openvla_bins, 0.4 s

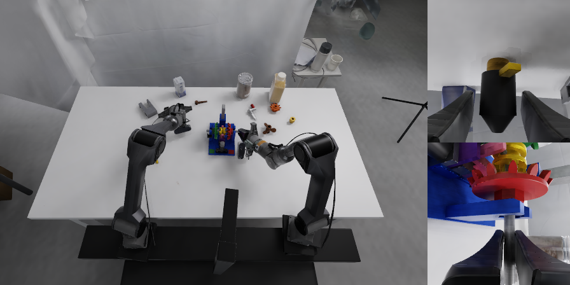R 122 -46 1035, -50 -49 72, 3 -84 -55, 10. L -197 -162 1138, -26 -29 92, -95 26 -18, 40. Camera 927, 2 -52 -85

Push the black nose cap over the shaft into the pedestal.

128 128 128 128 128 128 0 128 128 128 129 128 128 0
